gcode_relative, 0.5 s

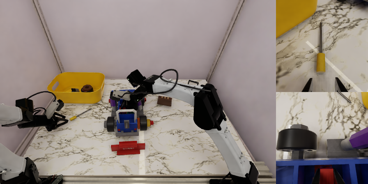R 340 80 100, -1 66 -75, 100 5 2, 16. L 311 400 42, 56 -55 -62, -70 -71 0, 32. Camera -161 -1 647, 76 0 -65, 0 -100 1

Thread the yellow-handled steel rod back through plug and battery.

T1 G91 G1 X0.2 Y0.5 Z-0.1 A0.0 B0.0 C0.0 S0.0
T2 G91 G1 X0.0 Y0.0 Z0.0 A0.0 B0.0 C0.0 S33.7
